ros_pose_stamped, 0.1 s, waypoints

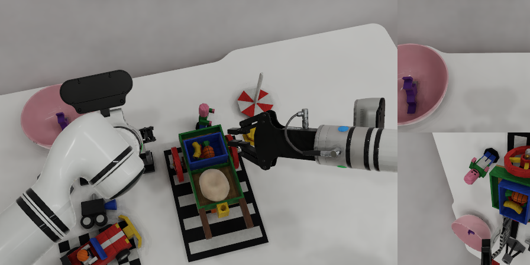R 385 -65 217, 51 73 -45, -77 16 -62, 14. L 475 103 132, 52 -5 -85, -4 -100 3, 37. Camera 111 68 804, 45 -11 -89, -25 -97 0
right_pose: {position: {x: 0.3848, y: -0.0645, z: 0.2168}, orientation: {x: -0.648, y: 0.552, z: 0.049, w: 0.522}}
right_gripper: {position: 0.0135}
left_pose: {position: {x: 0.4748, y: 0.1032, z: 0.1315}, orientation: {x: 0.962, y: -0.014, z: 0.273, w: 0.022}}
left_gripper: {position: 0.0367}

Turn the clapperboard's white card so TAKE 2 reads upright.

right_pose: {position: {x: 0.3848, y: -0.0646, z: 0.2168}, orientation: {x: -0.648, y: 0.551, z: 0.049, w: 0.524}}
right_gripper: {position: 0.0126}
left_pose: {position: {x: 0.4744, y: 0.1023, z: 0.1187}, orientation: {x: 0.960, y: -0.014, z: 0.278, w: 0.025}}
left_gripper: {position: 0.0000}
